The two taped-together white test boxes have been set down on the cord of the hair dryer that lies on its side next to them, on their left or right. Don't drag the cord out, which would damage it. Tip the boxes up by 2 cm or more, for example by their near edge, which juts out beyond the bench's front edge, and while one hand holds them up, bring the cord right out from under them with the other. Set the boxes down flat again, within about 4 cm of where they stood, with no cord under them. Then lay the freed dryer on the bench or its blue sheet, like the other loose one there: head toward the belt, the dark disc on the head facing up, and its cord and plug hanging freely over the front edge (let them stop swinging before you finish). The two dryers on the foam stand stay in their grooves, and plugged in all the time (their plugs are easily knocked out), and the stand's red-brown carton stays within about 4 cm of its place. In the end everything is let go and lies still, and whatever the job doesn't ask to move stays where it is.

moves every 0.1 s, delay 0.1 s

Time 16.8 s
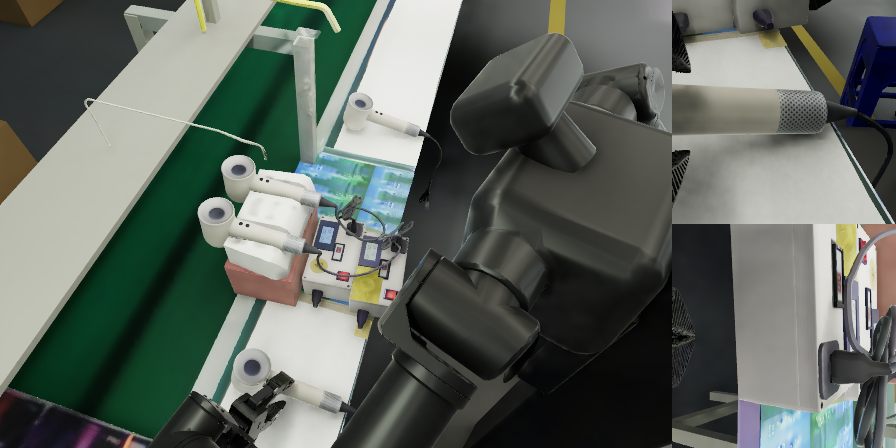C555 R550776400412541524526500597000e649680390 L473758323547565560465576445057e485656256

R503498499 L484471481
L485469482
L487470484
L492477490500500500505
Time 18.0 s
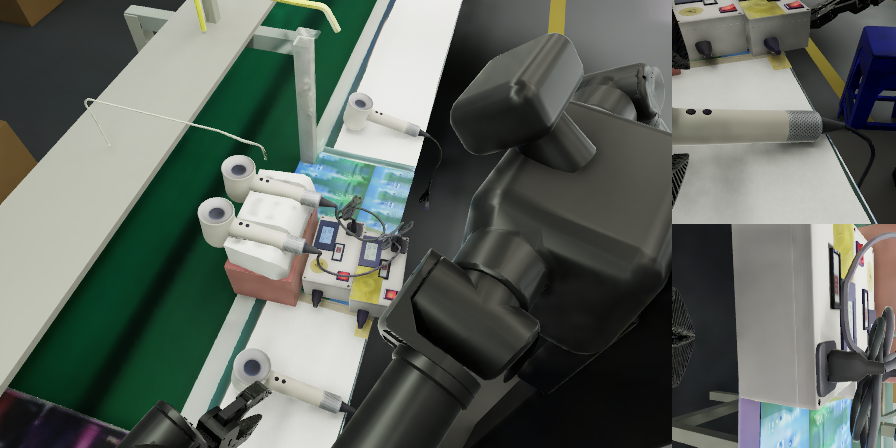C555 R551775400412541524526500597000e650679389 L464741313546565560465576445062e483643251

hold
hold
hold
hold
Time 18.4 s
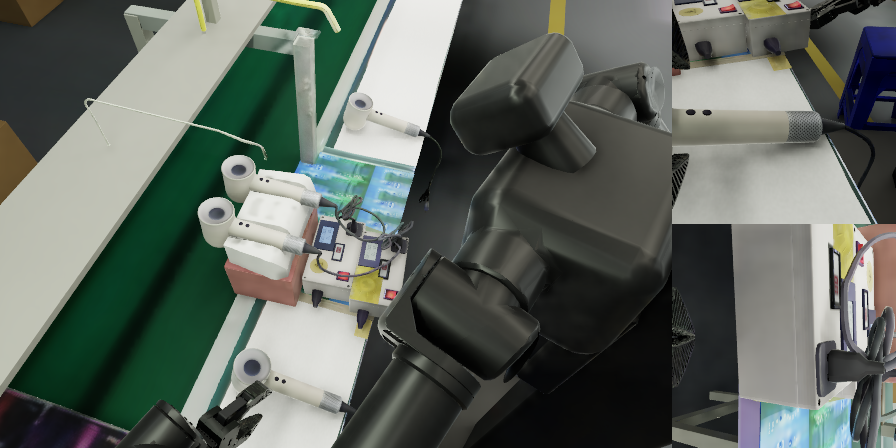C555 R551775400412541524526500597000e650679389 L464741313546565560465576445062e483643251

hold
hold
hold
hold
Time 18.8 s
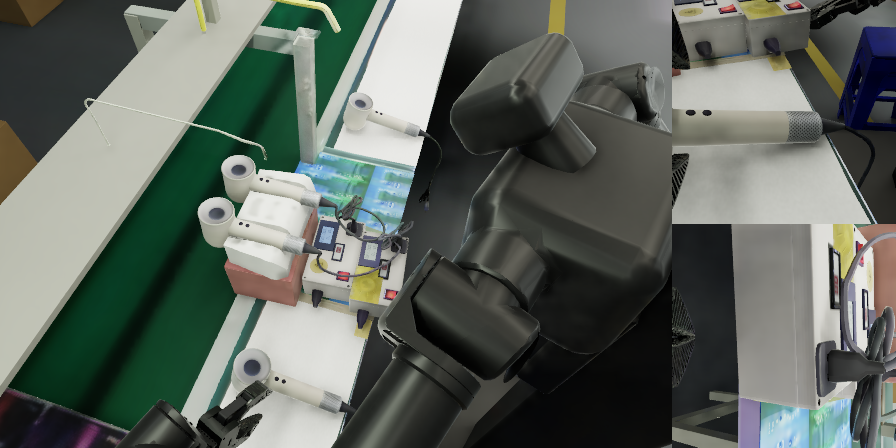C555 R551775400412541524526500597000e650679389 L464741313546565560465576445062e483643251

done
